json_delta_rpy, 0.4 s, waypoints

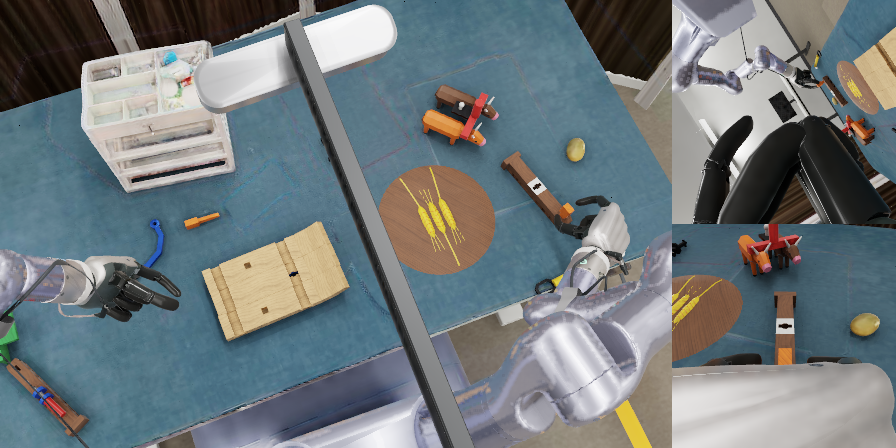R 279 -498 60, 84 22 -50, 26 -97 0, 42, tips -15 94 119, -32 124 143, -31 74 86, -43 74 67, -58 71 57. L 307 188 247, -35 -92 -19, 54 -3 -84, 53, tips 24 89 126, 45 129 145, 34 77 77, 47 83 63, 62 81 51. Camera -24 59 1262, 33 -12 -94, -35 -94 0

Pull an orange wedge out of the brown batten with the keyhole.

{"right": {"position": {"x": 3.7, "y": 1.7, "z": -3.1}, "rotation": {"roll": 0.1, "pitch": 0.0, "yaw": -0.1}, "grip": 0.07, "thumb": {"thumb_x": 3.8, "thumb_y": 5.2, "thumb_z": -11.9}, "index": {"index_x": 1.5, "index_y": -16.1, "index_z": -5.3}, "middle": {"middle_x": 0.1, "middle_y": 0.0, "middle_z": -0.2}}, "left": {"position": {"x": -0.9, "y": 0.0, "z": -0.8}, "rotation": {"roll": 0.0, "pitch": -0.1, "yaw": 0.0}, "grip": 0.61, "thumb": {"thumb_x": -0.3, "thumb_y": 0.7, "thumb_z": -0.9}, "index": {"index_x": 0.0, "index_y": -1.6, "index_z": -0.2}}}
